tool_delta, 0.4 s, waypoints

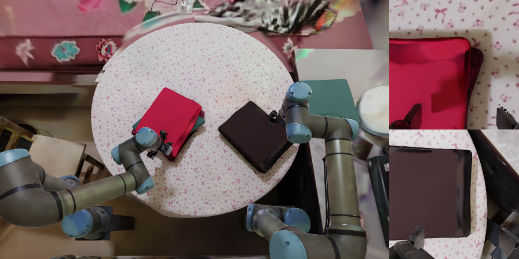R 403 1058 373, 12 99 -12, 69 -17 -71, 88. L -144 1264 367, 9 99 15, -48 17 -86, 88. Camera 1355, 2 94 34, 100 -2 0

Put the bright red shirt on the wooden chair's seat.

R500500500500500500499 L500500500500500500460
